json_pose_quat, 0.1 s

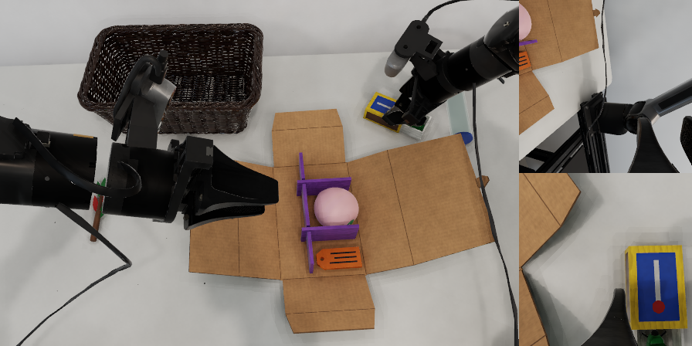R 469 -200 43, 27 40 -88, 83 -56 0, 62. L 185 28 279, 4 -91 -41, -11 -41 90, 24. Camera 6 11 625, 50 4 -86, -1 -100 -5
{"right": {"position": [0.469, -0.200, 0.043], "rotation": [0.116, -0.856, -0.453, -0.219], "gripper": 0.062}, "left": {"position": [0.185, 0.028, 0.279], "rotation": [0.541, 0.839, -0.033, 0.047], "gripper": 0.024}}

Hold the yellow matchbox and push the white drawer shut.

{"right": {"position": [0.474, -0.193, 0.033], "rotation": [0.117, -0.853, -0.460, -0.218]}, "left": {"rotation": [0.541, 0.839, -0.034, 0.047]}}
